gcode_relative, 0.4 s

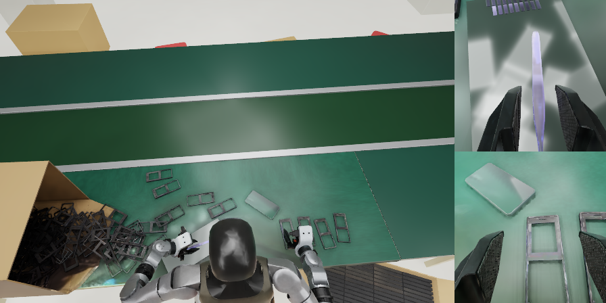R 179 -249 88, 86 9 -51, 3 -99 -12, 62. L 170 138 17, 20 -75 -63, -97 -26 1, 27. Camera -130 23 1117, 57 -3 -82, -8 -100 -1

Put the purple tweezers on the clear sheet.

T1 G91 G1 X0.0 Y0.0 Z0.0 A0.0 B0.0 C0.0 S62.5
T2 G91 G1 X0.9 Y-0.1 Z5.5 A0.0 B-0.1 C0.0 S27.6
